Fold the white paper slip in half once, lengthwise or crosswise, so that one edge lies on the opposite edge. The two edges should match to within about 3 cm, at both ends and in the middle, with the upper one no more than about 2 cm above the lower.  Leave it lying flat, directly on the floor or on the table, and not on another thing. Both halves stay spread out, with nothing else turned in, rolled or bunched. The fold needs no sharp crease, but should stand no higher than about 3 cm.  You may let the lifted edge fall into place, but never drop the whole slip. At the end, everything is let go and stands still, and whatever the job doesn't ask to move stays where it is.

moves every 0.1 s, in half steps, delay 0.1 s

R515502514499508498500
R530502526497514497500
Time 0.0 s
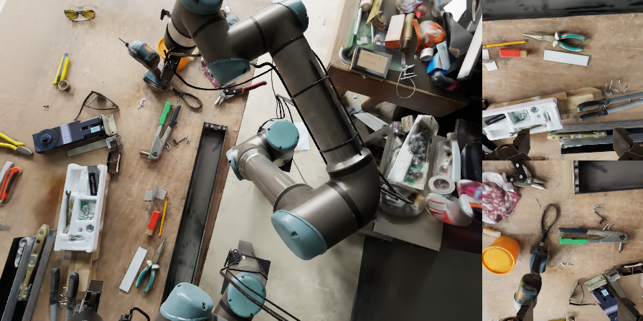C579 R447675355457589510476500403088 L407675195456589508479498402088

R561504556496530495500
R587506578493542492500
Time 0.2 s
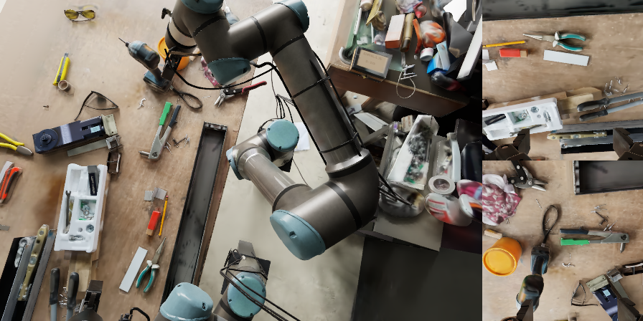C579 R448675356457590511474499404088 L407675195456589508479498402088

R620510605492558490500
R643512623489570487500
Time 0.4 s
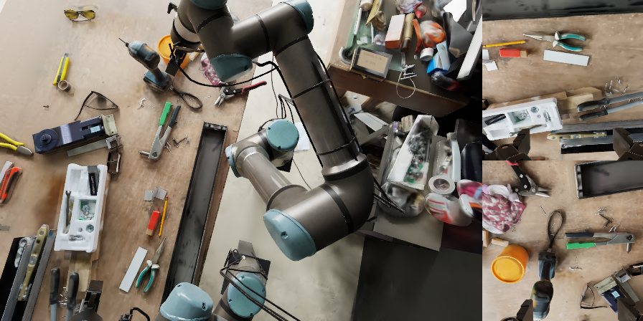C579 R453675360460591513466499406088 L407675195456589508479498402088

R661514634489578485500
R673516638487582485500
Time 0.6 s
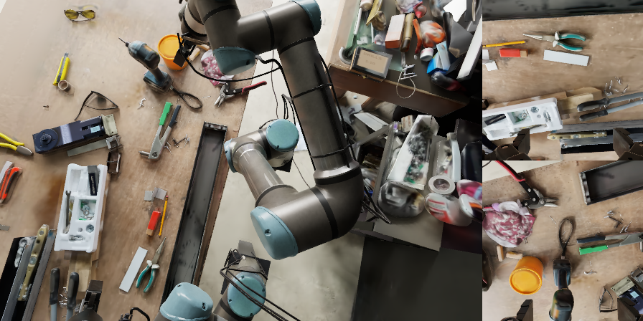C579 R461676368464592517453498412088 L407675195456589508479498402088

R681520636486584484500
R688524633486586484500
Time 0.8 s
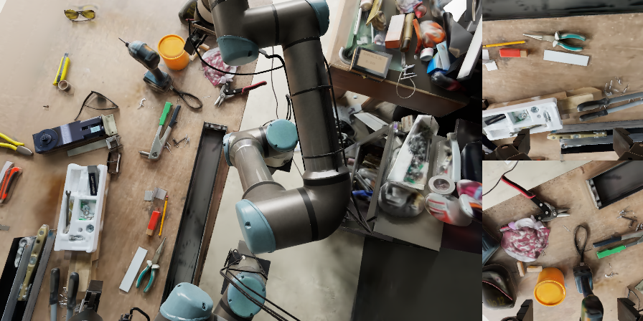C579 R471677376470593520439497421088 L407675195456589508479498402088

R693530623486586484500
R699534617486586484500
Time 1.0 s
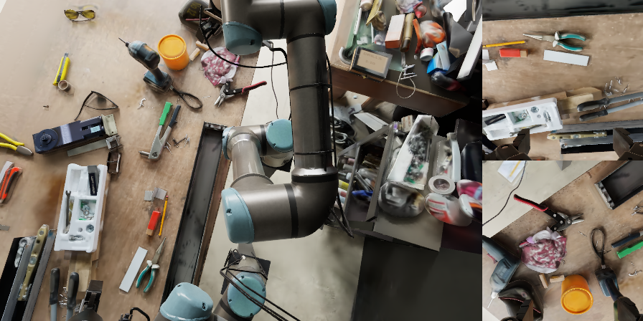C579 R482679384477595522426498433088 L407675195456589508479498402088

R703538603485584488500
R706544593484582491500
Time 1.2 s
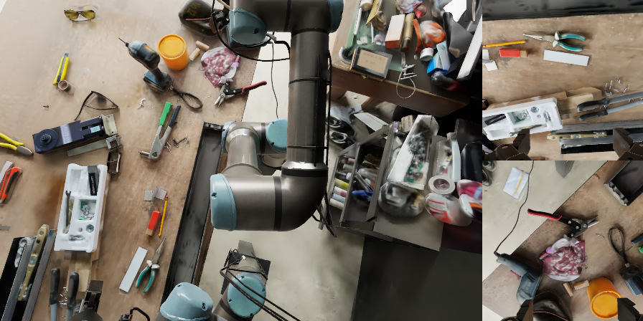C579 R494681391484596522415498447088 L407675195456589508479498402088

R710550579484580495500
R715558567482578498500
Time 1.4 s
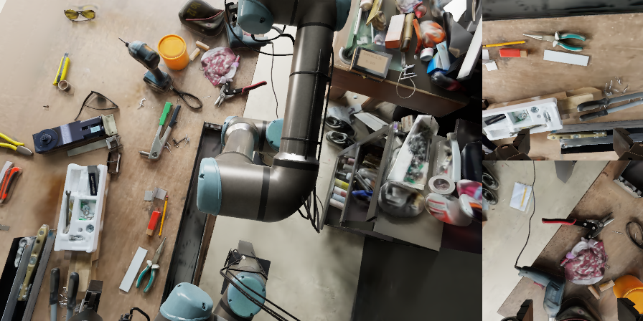C579 R506683397490597522407499463088 L407675195456589508479498402088

R716566552483578499500
R716572541483578499500
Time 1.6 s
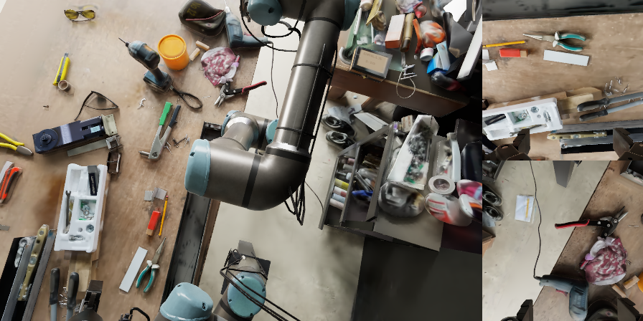C579 R518686402494598520402499479088 L407675195456589508479498402088

R714580529483576499500
R713588519483576499500
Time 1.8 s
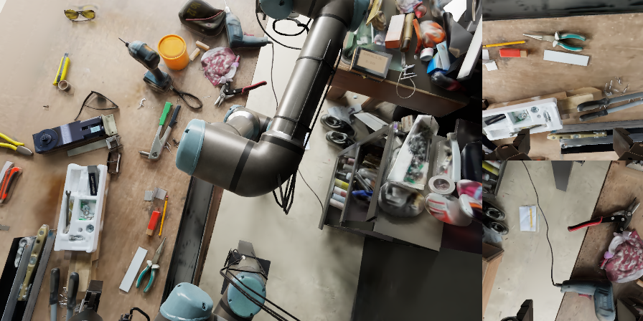C579 R531690405497599517400498495088 L407675195456589508479498402088

R709598508483576499500
R706604498484576501500
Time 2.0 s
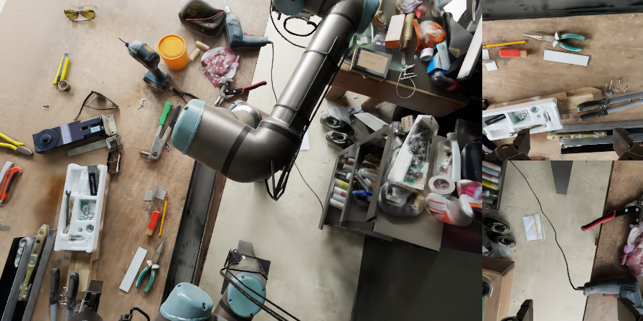C579 R544695407500599514401499511088 L407675195456589508479498402088

R700614488486574503500
R695622479489574504500
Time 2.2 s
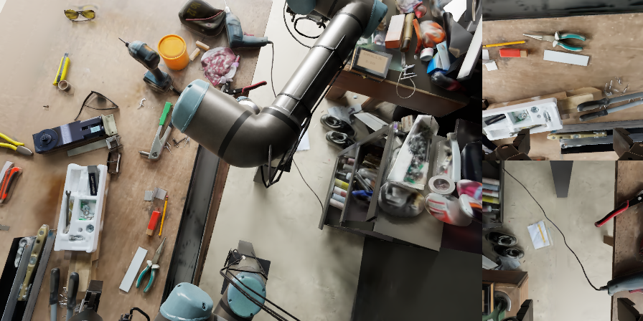C579 R557701407502599510403499526088 L407675195456589508479498402088

R686634469491572503500
R680642463491570505500
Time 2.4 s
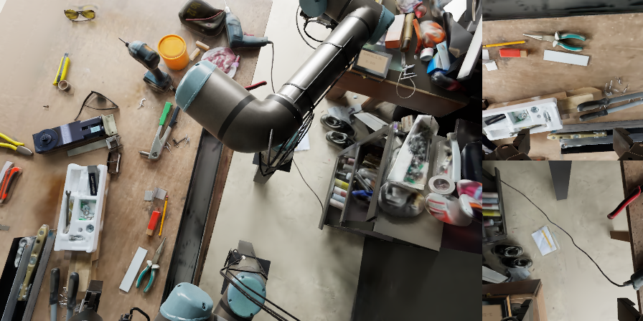C579 R568708406503600507409499541088 L407675195456589508479498402088

R669652456493570504500
R659660453494570506500
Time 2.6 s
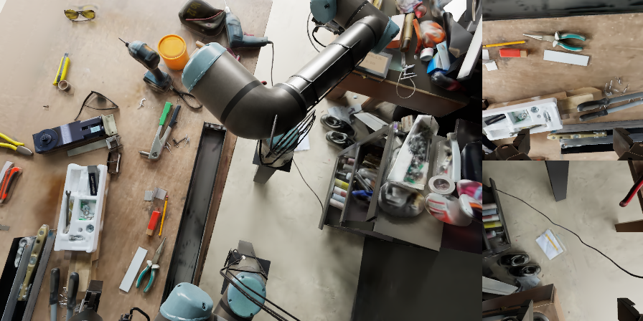C579 R579717404503600505416500554088 L407675195456589508479498402088

R646672451494570506500
R634680453494572506500
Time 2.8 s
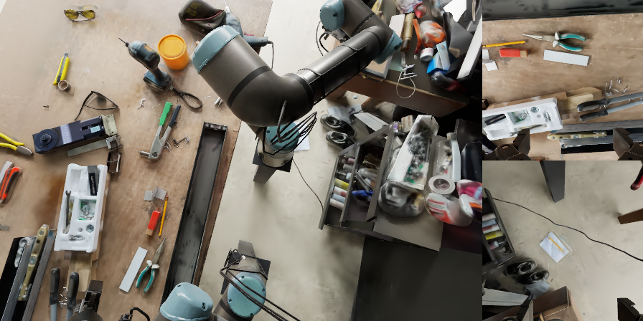C579 R589726402502600503424499565088 L407675195456589508479498402088

R618690456494568506500
R604700459496566506500
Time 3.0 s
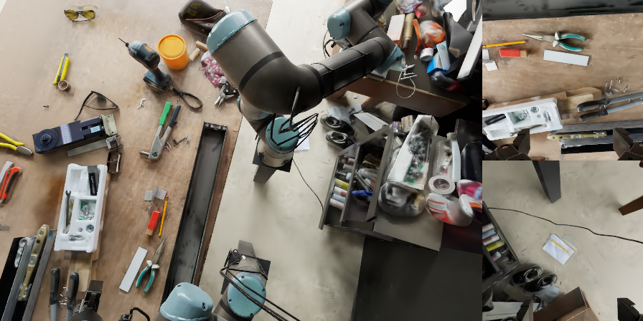C579 R598737399501600502435499576088 L407675195456589508479498402088

R587708464496562506500
R574714469496558506500
